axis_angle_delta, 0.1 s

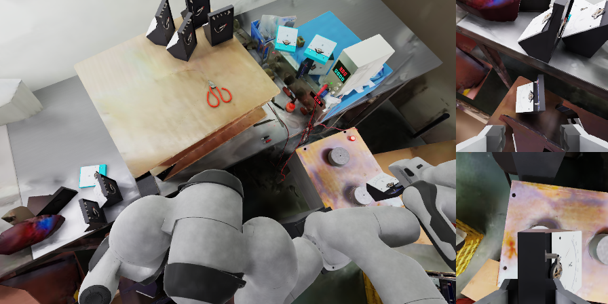R 2 -455 139, -1 0 -100, 100 7 -1, 15. L 273 611 126, 37 20 -91, 47 -88 0, 46. Camera 157 209 1014, 30 -15 -94, -45 -89 0

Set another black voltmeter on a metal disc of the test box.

right position: -1.0 0.3 -4.9; rotation: 0.38 -0.30 0.88 1.4; gripper: 0.0
left position: 0.0 0.0 0.0; gripper: 4.7
